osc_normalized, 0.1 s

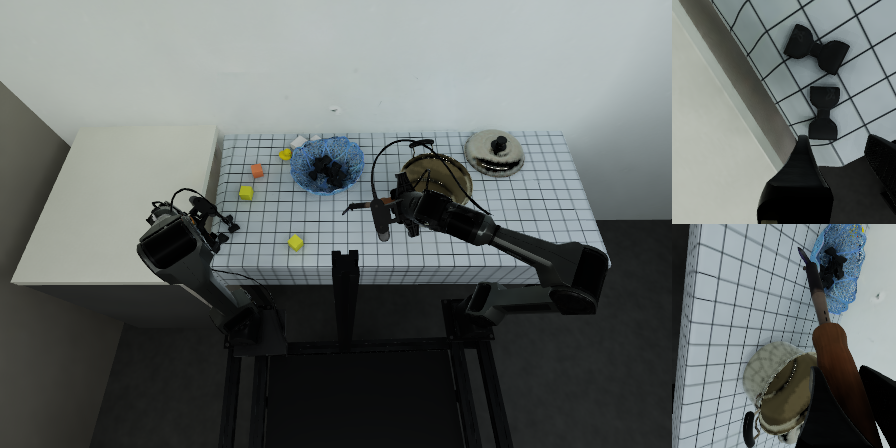R 228 -98 279, 57 16 -81, 78 21 59, 30. L 247 434 69, 20 -10 -98, -55 -84 -2, 50. Camera -197 43 1008, 46 1 -89, -3 -100 -2

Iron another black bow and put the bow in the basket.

[0.000, 0.000, 0.000, 0.000, 0.000, 0.000, 1.00, 0.002, -0.001, -0.001, 0.002, 0.004, -0.001, -0.01]
